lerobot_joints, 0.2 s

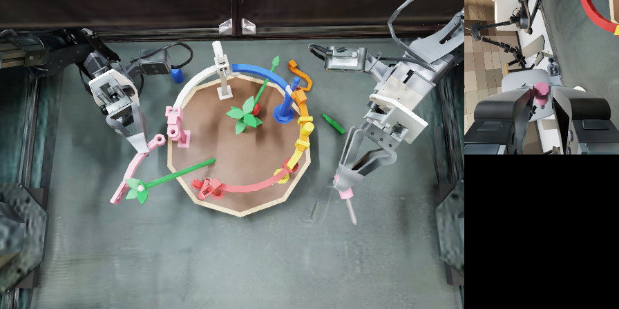R joints -48 -6 27 67 87 -25, 67 -129 266, -69 60 -40, 33 -23 -92, 14. L joints 59 29 23 -70 105 53, 136 153 158, -84 -54 1, -2 0 -100, 9. Camera 2 5 718, 22 1 -98, -1 -100 -1
{"right_j1.pos": -47.9, "right_j2.pos": -6.2, "right_j3.pos": 27.2, "right_j4.pos": 66.9, "right_j5.pos": 87.0, "right_j6.pos": -24.7, "right_grip.pos": 21, "left_j1.pos": 58.7, "left_j2.pos": 28.6, "left_j3.pos": 23.0, "left_j4.pos": -70.4, "left_j5.pos": 104.8, "left_j6.pos": 52.6, "left_grip.pos": 14}

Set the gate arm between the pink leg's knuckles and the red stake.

{"right_j1.pos": -47.9, "right_j2.pos": -6.2, "right_j3.pos": 27.2, "right_j4.pos": 66.9, "right_j5.pos": 87.0, "right_j6.pos": -24.7, "right_grip.pos": 0, "left_j1.pos": 58.6, "left_j2.pos": 28.5, "left_j3.pos": 22.7, "left_j4.pos": -70.6, "left_j5.pos": 104.4, "left_j6.pos": 52.5, "left_grip.pos": 0}
